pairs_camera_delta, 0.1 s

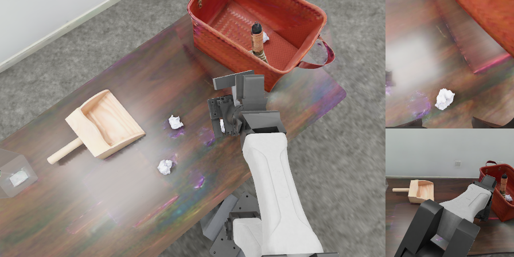R 109 -7 693, -11 -19 98, 97 -23 6, 74. Camera 757, 0 -25 -97

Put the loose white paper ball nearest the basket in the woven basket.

position x=-6 y=+0 z=+3 rotation rx=+3.0 ry=+0.1 rz=+2.4 grip=-1
